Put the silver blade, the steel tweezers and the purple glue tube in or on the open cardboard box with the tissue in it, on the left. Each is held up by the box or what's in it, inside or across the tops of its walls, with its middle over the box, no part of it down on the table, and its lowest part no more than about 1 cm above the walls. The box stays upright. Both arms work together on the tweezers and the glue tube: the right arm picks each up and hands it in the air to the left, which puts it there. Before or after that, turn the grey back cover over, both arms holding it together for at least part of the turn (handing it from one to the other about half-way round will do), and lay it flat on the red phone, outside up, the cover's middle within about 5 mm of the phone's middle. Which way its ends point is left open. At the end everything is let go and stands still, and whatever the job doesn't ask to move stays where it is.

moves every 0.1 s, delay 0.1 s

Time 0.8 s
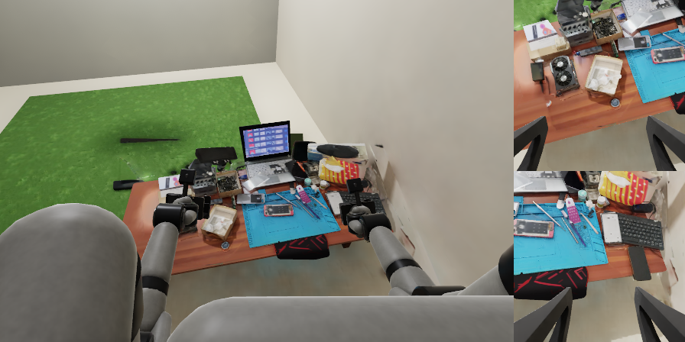C546 R581683385510568573598481505052e568601280 L449667376501572570600503495083e456606263

R496518506 L508511487497502493500
R497521508 L510512485497503491500
R497518507 L505511490498502494500
R492525502500498502500e487522504 L505521485497501494500
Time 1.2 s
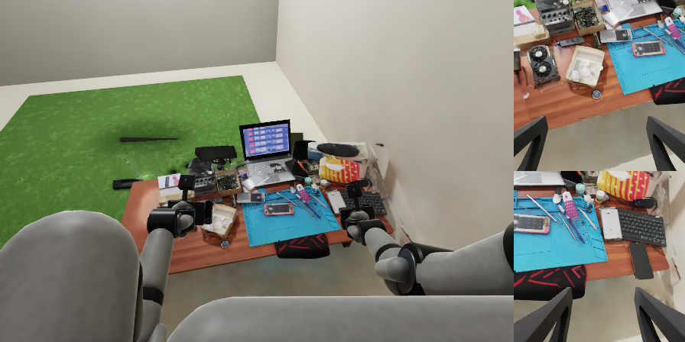C546 R582689382512568573598480502052e562595287 L452668370512573567599492490083e452608257

R494521502e490521502 L505513491498501496500
R500519501e492519501 L503509494499501497500
R498519502 L508515488497502493495
R497520504 L513522480496503488495
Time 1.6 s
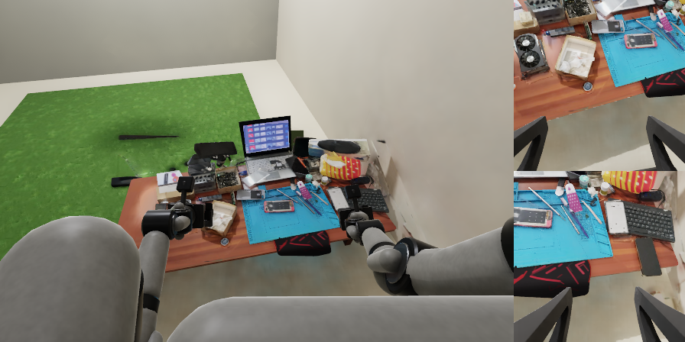C546 R582691383510569572598482504052e560596289 L455667366518574564598485490082e453610254

R499520502 L513526478495503489500
R500521502 L513527477495503489500
R501523501 L515524478496504487500
R501521501 L512522481496503489500
